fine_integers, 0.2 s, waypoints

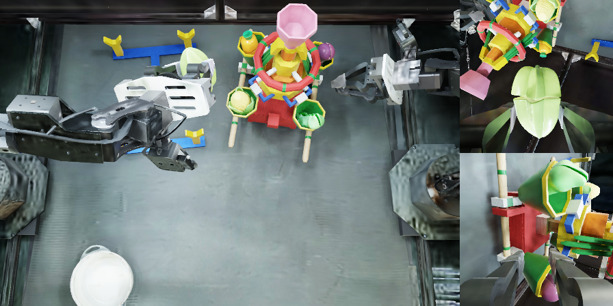R 199 -244 123, 18 83 -53, 6 53 84, 27. L 148 31 312, 70 -42 -58, 17 89 -43, 41. Camera -151 -21 908, 26 0 -97, 0 -100 0
19866,-24400,12316,2091,26316,14414,2650,14848,3110,31246,-240,22606,-6053,4082

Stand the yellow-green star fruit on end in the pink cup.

19779,-24633,8579,2562,26629,14700,2722,15889,2375,33665,-15,22274,-6098,0
